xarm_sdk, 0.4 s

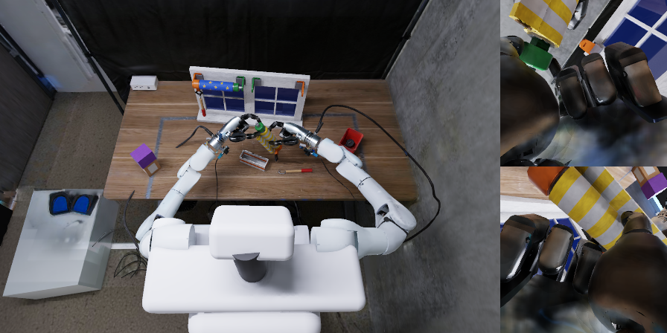R 523 -66 221, -12 88 -47, -99 -15 -2, 40, tips -25 -137 245, -24 -190 246, -5 -142 145, 20 -138 143, 37 -147 131. L 518 -15 300, -8 -99 -9, 99 -9 12, 34, tips -44 145 231, -44 190 229, -20 155 132, 0 156 130, 15 166 116. Camera -180 -10 1308, 46 2 -89, 2 -100 -2
right.set_servo_cartesian([523.4, -65.8, 220.6, -177.4, 62.0, -79.2])
right.set_gripper_position(358)
right.move_thumb(-25.0, -136.5, 245.3)
right.move_index(-24.2, -189.5, 246.1)
right.move_middle(-5.0, -142.1, 144.8)
right.move_ring(20.4, -138.0, 143.3)
right.move_little(36.7, -147.4, 131.1)
left.set_servo_cartesian([518.0, -14.6, 300.2, 124.6, 81.4, 29.8])
left.set_gripper_position(306)
left.move_thumb(-43.6, 144.7, 231.2)
left.move_index(-43.7, 189.8, 229.4)
left.move_middle(-19.7, 154.6, 132.4)
left.move_ring(0.2, 155.6, 130.2)
left.move_little(14.8, 166.0, 116.0)

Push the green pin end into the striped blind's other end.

right.set_servo_cartesian([522.6, -64.8, 221.4, -177.1, 62.1, -78.7])
right.set_gripper_position(133)
right.move_thumb(-25.2, -135.9, 245.4)
right.move_index(-24.2, -189.7, 246.1)
right.move_ring(20.5, -137.9, 143.5)
left.set_servo_cartesian([519.0, -20.5, 287.3, 125.8, 81.5, 30.9])
left.set_gripper_position(97)
left.move_thumb(-43.8, 144.2, 231.3)
left.move_index(-44.0, 190.5, 229.5)
